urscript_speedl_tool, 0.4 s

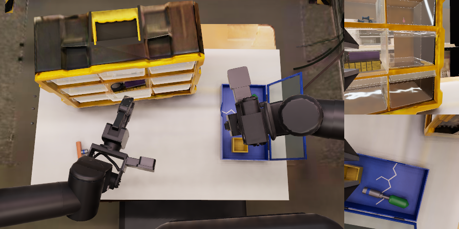R 185 824 128, 7 99 13, 98 -9 19, 29. L -122 819 183, 29 15 95, -4 99 -14, 30. Camera 975, 0 98 18, 100 0 0

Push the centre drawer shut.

speedl(in_tool([-0.030, 0.105, 0.161, 0.16, -0.24, 0.73]), a=5) # right
rq_move(182) # right
speedl(in_tool([-0.021, -0.007, 0.046, 0.00, 0.00, 0.00]), a=5) # left
rq_move(185) # left
